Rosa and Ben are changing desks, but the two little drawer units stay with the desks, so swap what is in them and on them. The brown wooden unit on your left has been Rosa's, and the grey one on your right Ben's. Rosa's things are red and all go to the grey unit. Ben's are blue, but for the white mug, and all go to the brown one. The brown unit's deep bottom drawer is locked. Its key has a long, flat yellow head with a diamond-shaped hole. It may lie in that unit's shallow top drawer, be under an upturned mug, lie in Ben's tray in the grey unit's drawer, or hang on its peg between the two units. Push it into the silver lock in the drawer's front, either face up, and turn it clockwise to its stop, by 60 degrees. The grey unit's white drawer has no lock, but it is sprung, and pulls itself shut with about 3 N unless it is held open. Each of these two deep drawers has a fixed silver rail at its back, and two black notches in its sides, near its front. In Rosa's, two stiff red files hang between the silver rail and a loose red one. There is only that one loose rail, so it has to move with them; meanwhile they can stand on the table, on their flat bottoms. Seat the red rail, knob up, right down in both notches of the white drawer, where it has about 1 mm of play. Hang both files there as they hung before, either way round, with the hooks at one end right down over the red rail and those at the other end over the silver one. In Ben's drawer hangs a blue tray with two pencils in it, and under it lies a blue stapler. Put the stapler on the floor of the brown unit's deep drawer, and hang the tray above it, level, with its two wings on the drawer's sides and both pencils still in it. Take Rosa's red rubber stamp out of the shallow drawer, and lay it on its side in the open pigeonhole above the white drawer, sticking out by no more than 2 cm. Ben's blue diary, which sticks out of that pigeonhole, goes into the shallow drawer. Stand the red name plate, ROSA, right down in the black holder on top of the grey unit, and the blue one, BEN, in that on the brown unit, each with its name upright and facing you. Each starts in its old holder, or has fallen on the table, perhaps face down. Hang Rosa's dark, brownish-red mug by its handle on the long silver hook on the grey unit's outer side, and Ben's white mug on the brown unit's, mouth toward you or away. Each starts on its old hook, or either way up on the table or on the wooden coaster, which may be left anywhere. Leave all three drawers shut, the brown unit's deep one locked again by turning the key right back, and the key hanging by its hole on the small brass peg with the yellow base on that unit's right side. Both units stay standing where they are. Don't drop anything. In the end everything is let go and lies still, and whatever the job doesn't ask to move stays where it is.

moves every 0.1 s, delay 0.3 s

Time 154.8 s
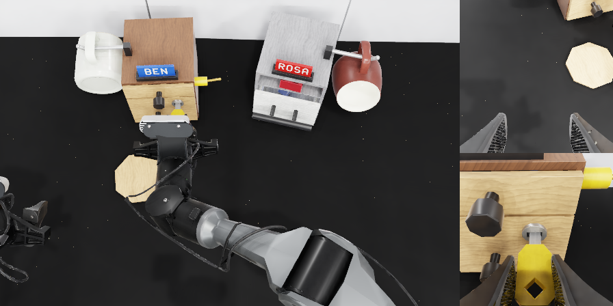C566 R476699358495541591600503504026 L423677310514576564598500478049

R498499507
R498499506500499507500
R499499506500499513500
R499499505500499520500
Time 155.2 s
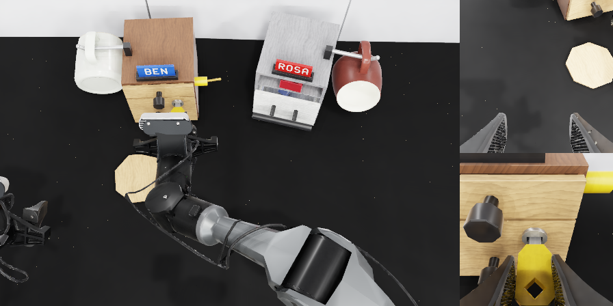C566 R476699359495541591600502505026 L423677310514576564598500478049

R499499504500498524500
R499499503499498526500
R499498503499498527500
R500498503499498526500
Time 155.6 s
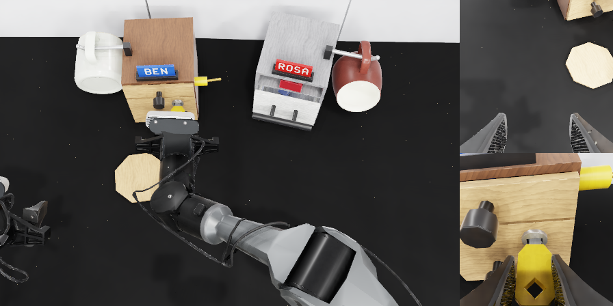C566 R476699360490540591599514504026 L423677310514576564598500478049

R500498503499498526500
R500498504499498526500
R500498504499499526500
R501498504499499526500
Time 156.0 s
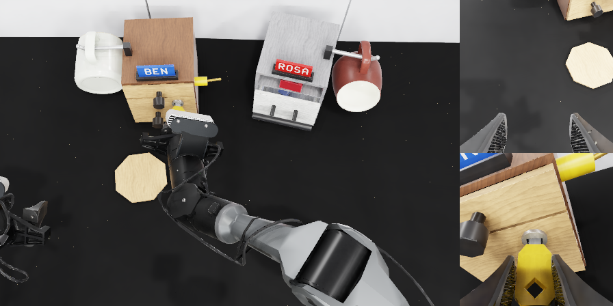C566 R476700360479536591591541504026 L423677310514576564598500478049

R501498503499498526500
R501499503499498526500
R501499503499498526500
R502499503499499525500
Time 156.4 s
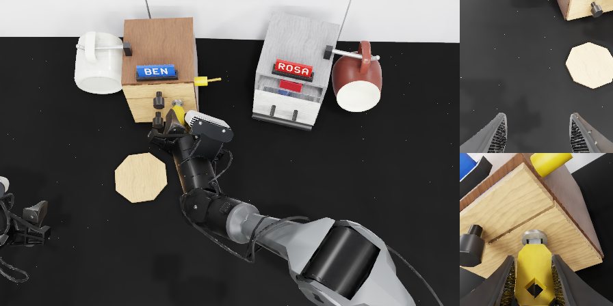C566 R476700360470530590576565504026 L423677310514576564598500478049

R502499503499499524500
R502500503500500521500
R502500503501500517500
R502500503501500511500
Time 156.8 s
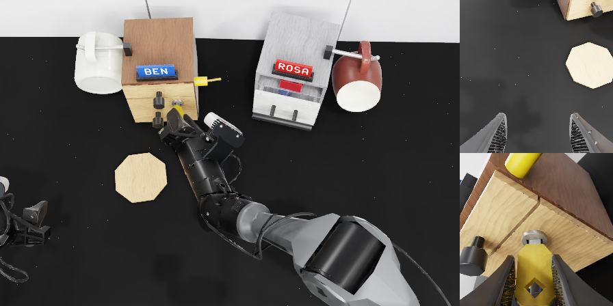C566 R476700360461523589555584502026 L423677310514576564598500478049

R502500503501500505500
R502500503500500502519
R502500503500501501519
R502501503500501501512
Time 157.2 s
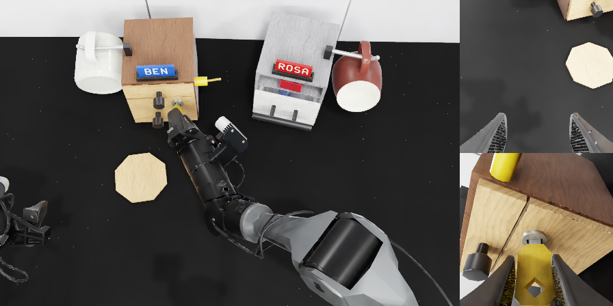C566 R476700360458516589540592502026 L423677310514576564598500478049

R501501503
R501502502
R500502501
R499502501
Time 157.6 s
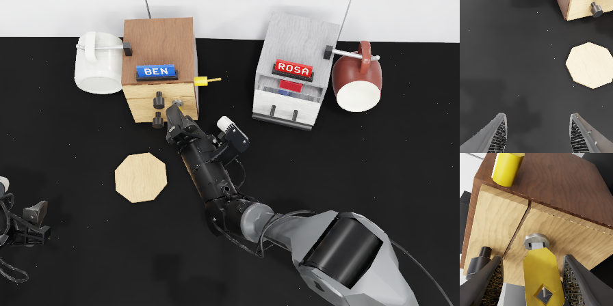C566 R477700360458515590538593502044 L423677310514576564598500478049

R499502500
hold
hold
hold
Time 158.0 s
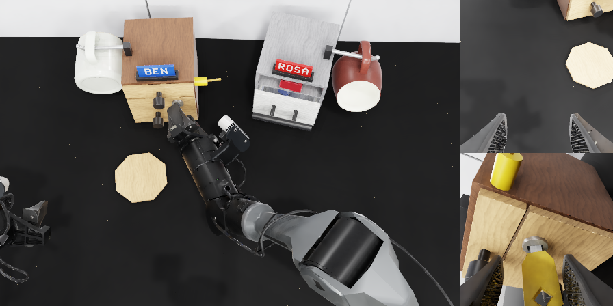C566 R477700361459515590538592502044 L423677310514576564598500478049

hold
R503494487500499499500 L509506509502501497500
R507489473 L518512519504503495500
R507489476 L516510517504502495500
R515485480499498495500 L519513520504501494500
R526485484497497490500 L523516524504501494500
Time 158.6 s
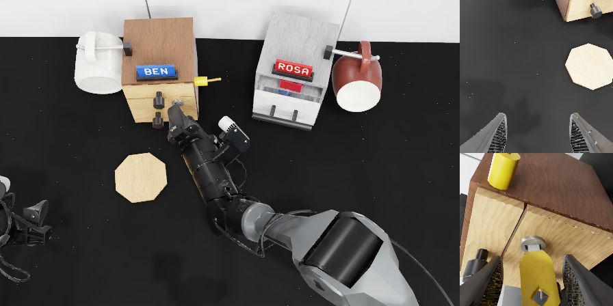C566 R478700360459516590539592502044 L424678311515575565597500477049

R532486484496497486500 L526517527505501493500
R536488484495496484500 L527518529505500494495
R538489483495494483500 L527519529505499494495
R539491483495494483500 L526518528505499495500
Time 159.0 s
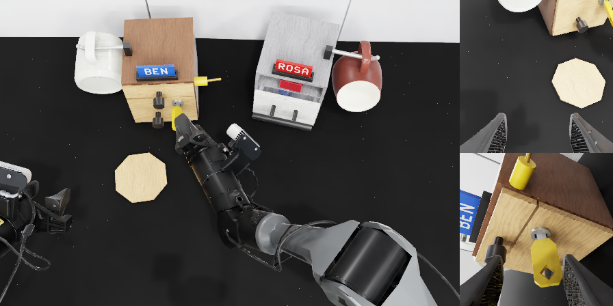C566 R482695353457519588544590502044 L431682317521570568597496474049

R540491483496494483500 L525517528505498496500
R539490482497493483500 L526517528505497497500
R540489481497493483500 L526517528505497498500
R528493485498494487500 L518512520504497498500
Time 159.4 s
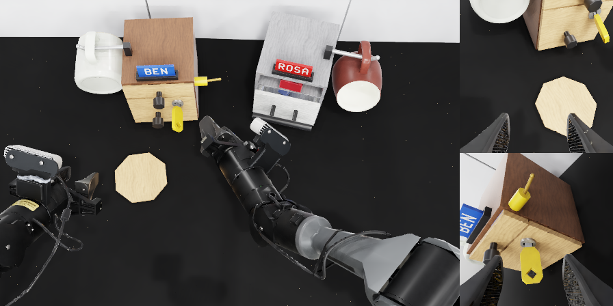C566 R495690349457530585557582500044 L440689327526566571596491474044

R529493484498494487500 L518511520504497499495
R533493483498495487500 L520511523505496500495
R539491481498494486500 L524513527506495501500
R531494485498495489500 L518508522506496502500
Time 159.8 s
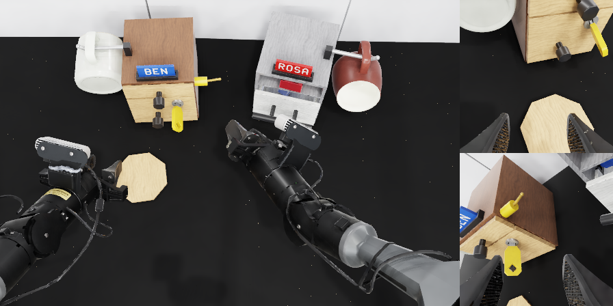C566 R506686345457538582569572503044 L447695334525562574596491475043

R531495483498495489500 L517507522507496502500
R533495481499495489500 L520509524508495502500
R539494479499495488500 L523511527509495502500
R530496483499496491500 L518507521507495501500
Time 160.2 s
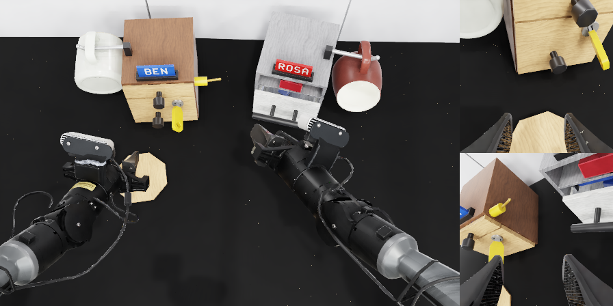C566 R516681342458544579577563507044 L454699341521559578597493479040

R529497481498496489500 L514505517506496501500
R532497479498497487500 L513504515506496501500
R537497476498497484500 L514505516506496501500
R529499480497498487500 L511503513505497501500
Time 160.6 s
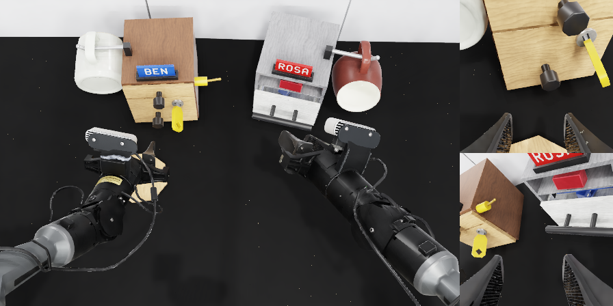C566 R528678338459548578583555510044 L459704347516554583598498482040

R531501480497499486500 L507500508503498500500
R535501478497498486500 L504498504
R539500475497498486500 L503498503
R529502479497497488500 L503498503
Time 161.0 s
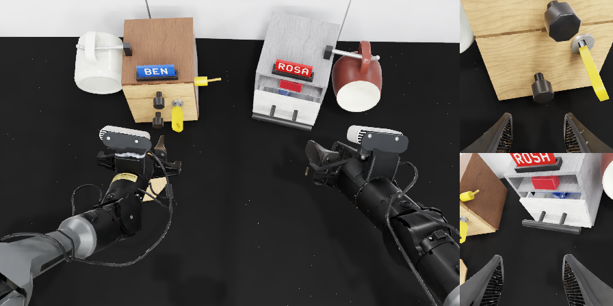C566 R537676333463552577589543513044 L463706351512551585599500485040

R527504478496497489500 L503498503
R530504476495498489500 L502498502
R535504473495498487500 L501499501
R525504477495498490500
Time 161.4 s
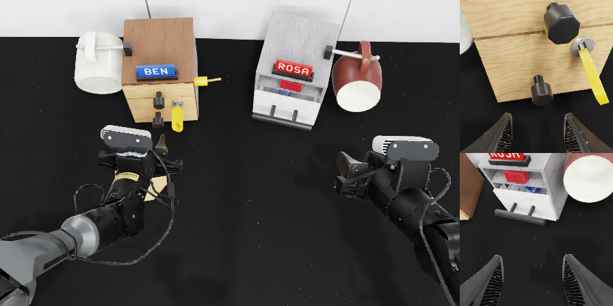C566 R550674327471559575595529514044 L463706352512550586599500486040

R524505477494498490500
R525505477494499491500
R526504477494499491500
R521502480495498492500
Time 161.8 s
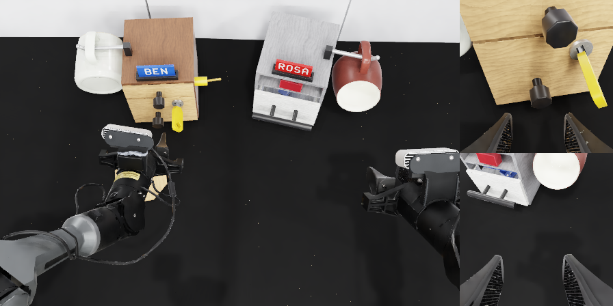C566 R561674321479565573598517514044 L463705352512549586599500486040

R513500485497498495500
R510499488497499496500
R508499490498500498500
R507499491498500498500
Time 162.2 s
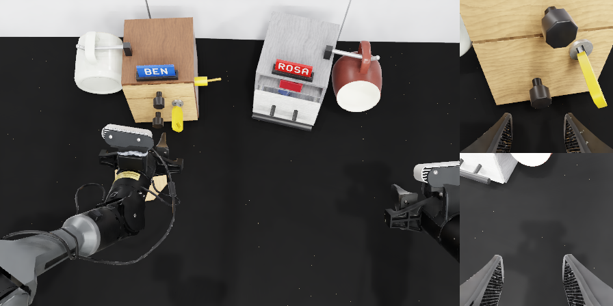C566 R570676315486572568599507513044 L463705352512549586599500486040

R506499492498499498500
R504498492498499498500
R504498492
R504498493498500499500
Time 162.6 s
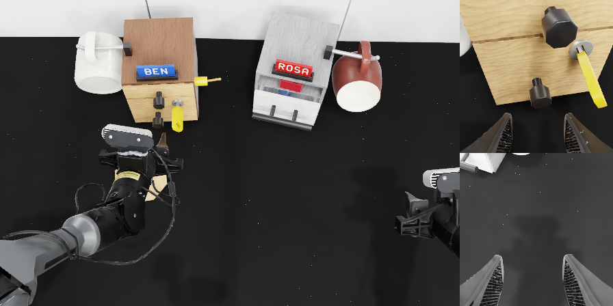C566 R574676312489574566599503512044 L463705352512549586599500486040

R503499494
R499498496
R499499497
R497498497
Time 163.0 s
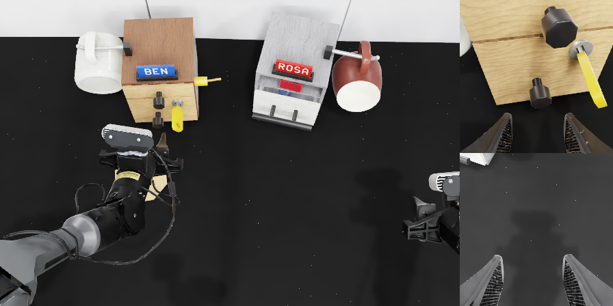C566 R576676311491576564599501511044 L463705352512549586599500486040

R497498498
R497498498
R497498498
R497499498
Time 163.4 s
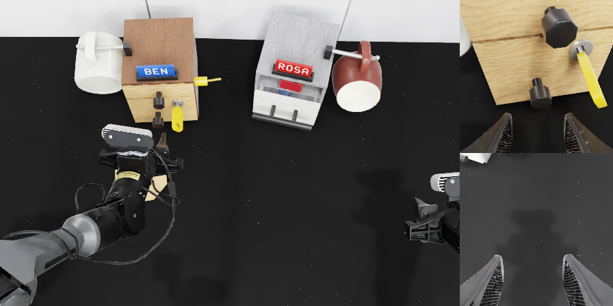C566 R577676310492576564599501511044 L463705352512549586599500486040

R498499499
hold
hold
hold
hold
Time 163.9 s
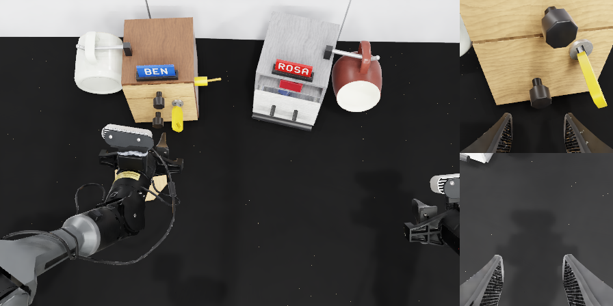C566 R576676310491576564599501512044 L463705352512549586599500486040

hold
L501504508
L503508517
L503511522
L503511522
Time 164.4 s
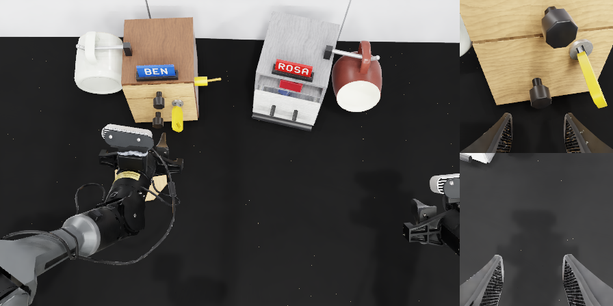C566 R576676310491576564599502512044 L463706352512549586599500486040

L502510518
L502509514
L502507510
L502506507
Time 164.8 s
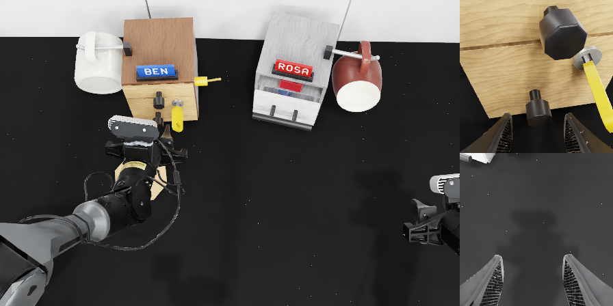C566 R576676310491576564599502512044 L465709359511549587599500487040

L501504504
L501503501
hold
hold
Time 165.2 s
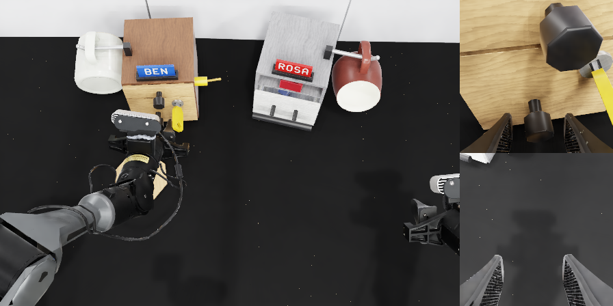C566 R576676310491576564599502512044 L465711362511549587599500487040

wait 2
L500501500499501500461
L500501500499501500461
L500500500500500500476
L500500500500500500479
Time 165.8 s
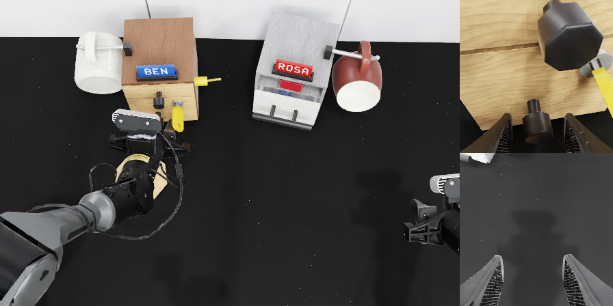C566 R576676310491576564599502512044 L465711362512549586599500487032

L500500500500500500479
L500500500500500500479
L501500492
L502500484
L501501471
L501501460
L501501454
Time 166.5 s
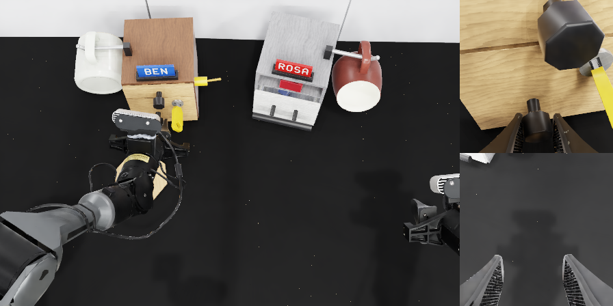C566 R576676310491576564599502512044 L465711362512549586599500486022

L501502452
L501502453500500500490
L501501456
L501501467
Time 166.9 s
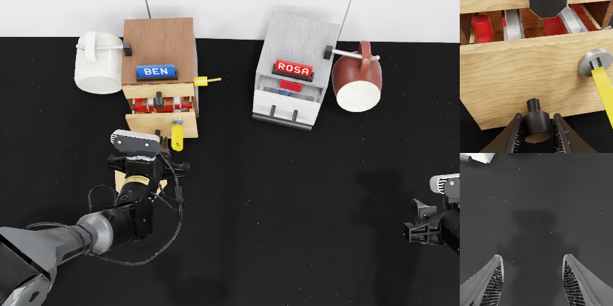C566 R576676310491576564599502512044 L466711351512549586599500486022

L500501471
L500501475
L500501476
L500501482
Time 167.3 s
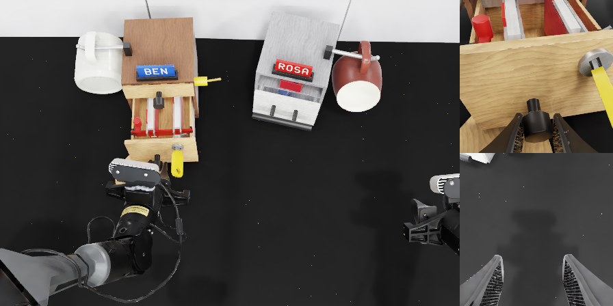C566 R576676310491576564599502512044 L466711339512549586599500486022

L500501484
L500501486
L500501485
L500501486
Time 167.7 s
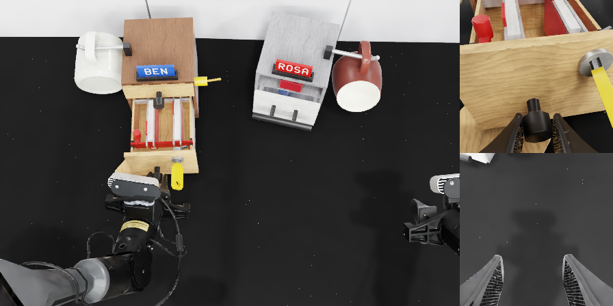C566 R576676310491576564599502512044 L467711333512549586599500486022

L500501488
L500501489
L500501488
L500501490
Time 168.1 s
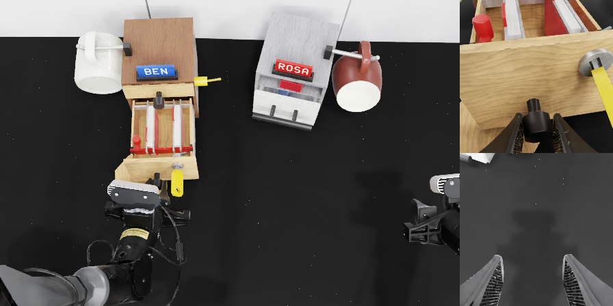C566 R576676310491576564599502512044 L467711330512549586599500487022

L500501492
L500501494
L500501495
L500501495
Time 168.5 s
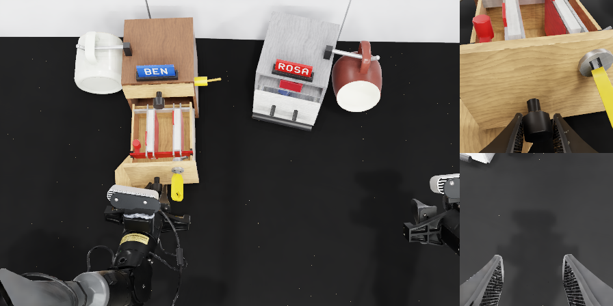C566 R576676310491576564599502512044 L467711328512549587599500487022

L500501495
L500501496499501500515
L500501497499501500515
L500501498499501500513
hold
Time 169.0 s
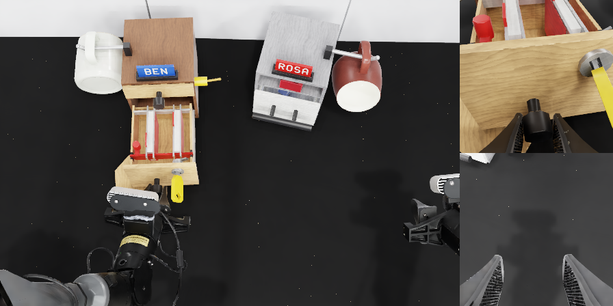C566 R576676310491576564599502512044 L467711328512549587599500487022

L498499501
L498499501
L498499501
hold
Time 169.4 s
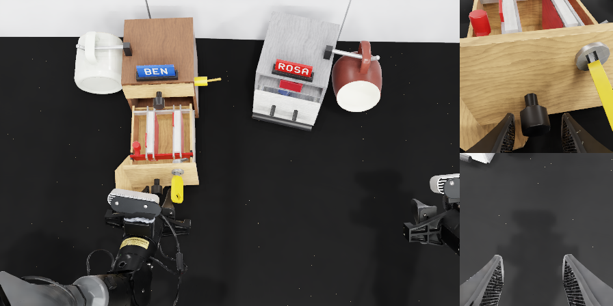C566 R576676310491576564599502512044 L467712327513550586599500486036

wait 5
L499493488
L497487476
L495479473499501494500
L493476475497502487500
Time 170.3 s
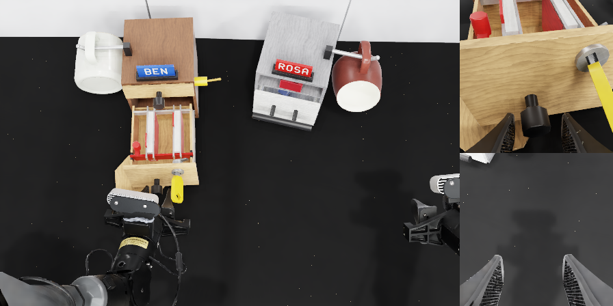C566 R576676310491576564599502512044 L467711326513549586599499485036

L496474483497505481500
L500475487496506478500
L501472491496508478500
L502467492495509478500
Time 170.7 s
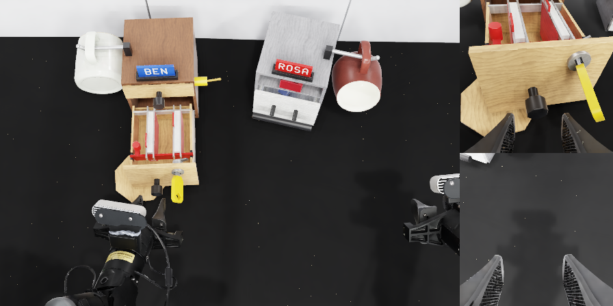C566 R576676310491576564599502512044 L466703319519548585598490483036

L501466504490507483500
L500467515485506488500
L501478529483503498500
L502490536485505502500
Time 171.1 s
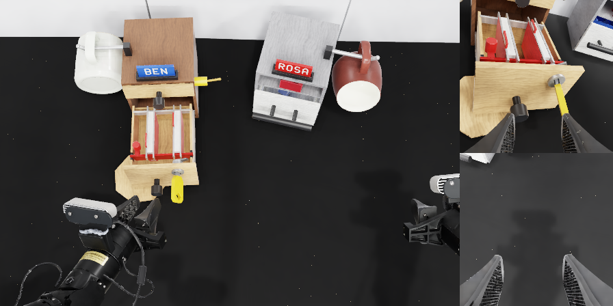C566 R576676310491576564599502512044 L465693316537545581591465478036

L503499526488503505500
L503502513492499505500
L503501505496498505500
L501503517494496510500
